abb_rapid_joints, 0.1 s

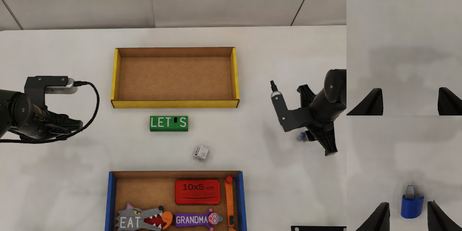R joints 0 100 -53 0 46 -104, 290 -305 70, -1 0 -100, 97 23 -1, 30. L joints -8 85 -47 1 47 -7, 270 269 128, 18 0 -98, -1 -100 0, 47. Camera -9 -11 857, 40 2 -92, 0 -100 -2
T_ROB_R: MoveAbsJ [0.4,99.8,-53.3,0.5,46.1,-103.8], vmax, fine, tool0;
T_ROB_R: g_MoveTo 29.6;
T_ROB_L: MoveAbsJ [-8.3,84.9,-46.8,0.8,46.5,-7.2], vmax, fine, tool0;
T_ROB_L: g_MoveTo 47.0;

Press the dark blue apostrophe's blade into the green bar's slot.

T_ROB_R: MoveAbsJ [0.4,100.2,-53.4,0.4,45.9,-103.2], vmax, fine, tool0;
T_ROB_R: g_MoveTo 30.2;
T_ROB_L: g_MoveTo 47.5;
